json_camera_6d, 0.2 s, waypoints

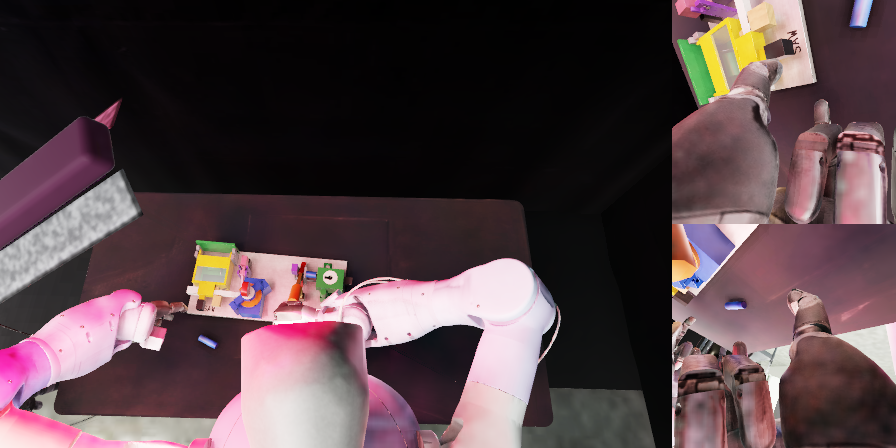R -133 247 1074, -44 13 89, 89 22 40, 66, tips -60 -51 201, -57 -130 203, -28 -74 101, -8 -76 93, 11 -84 84. L -383 219 1134, 62 18 76, -75 43 51, 48, tips -53 67 197, -51 125 197, -28 79 96, -7 80 91, 12 87 82. Camera 1201, 0 -41 -91
{"right": {"position": [-0.133, 0.247, 1.074], "rotation": [0.141, -0.968, 0.206, 0.889, 0.215, 0.405], "gripper": 0.066, "thumb": [-0.060, -0.051, 0.201], "index": [-0.057, -0.130, 0.203], "middle": [-0.028, -0.074, 0.101], "ring": [-0.008, -0.076, 0.093], "little": [0.011, -0.084, 0.084]}, "left": {"position": [-0.383, 0.219, 1.134], "rotation": [0.235, 0.883, -0.407, -0.746, 0.432, 0.507], "gripper": 0.048, "thumb": [-0.053, 0.067, 0.197], "index": [-0.051, 0.125, 0.197], "middle": [-0.028, 0.079, 0.096], "ring": [-0.007, 0.080, 0.091], "little": [0.012, 0.087, 0.082]}}

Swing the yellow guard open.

{"right": {"position": [-0.133, 0.247, 1.074], "rotation": [0.141, -0.968, 0.206, 0.889, 0.216, 0.405], "gripper": 0.069, "thumb": [-0.060, -0.051, 0.201], "index": [-0.057, -0.129, 0.203], "middle": [-0.028, -0.074, 0.101], "ring": [-0.008, -0.076, 0.093], "little": [0.011, -0.084, 0.084]}, "left": {"position": [-0.377, 0.213, 1.145], "rotation": [0.490, 0.754, -0.437, -0.605, 0.655, 0.452], "gripper": 0.049, "thumb": [-0.053, 0.067, 0.197], "index": [-0.051, 0.125, 0.197], "middle": [-0.028, 0.079, 0.096], "ring": [-0.007, 0.080, 0.091], "little": [0.012, 0.087, 0.082]}}
